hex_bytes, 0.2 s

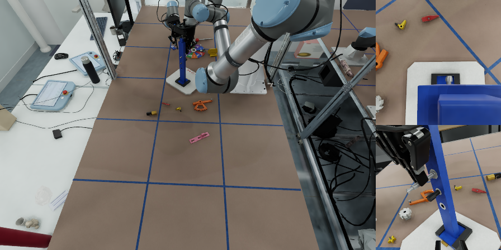R -59 803 1235, 17 52 -84, -97 22 -7, 26. L -6 760 1113, -11 98 -15, -76 1 65, 9. Camera 1006, 0 82 57, 100 0 0

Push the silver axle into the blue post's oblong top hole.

800800800800800800B2F800800800800800800F94
